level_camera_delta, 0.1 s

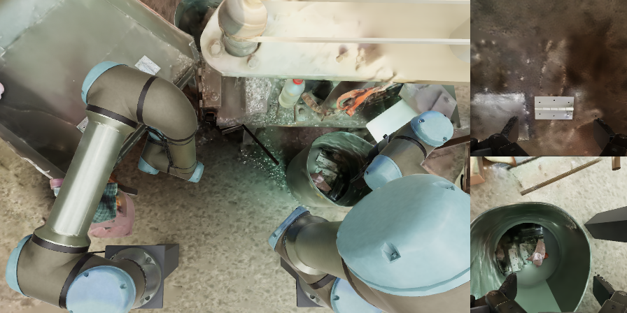R 393 888 131, -7 99 -15, -63 -16 -76, 87. L -258 1290 364, -9 97 24, -94 0 -34, 86. Camera 1351, 2 98 19, 100 -2 0

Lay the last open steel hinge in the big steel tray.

R500500500500500500501 L497527507500500500501
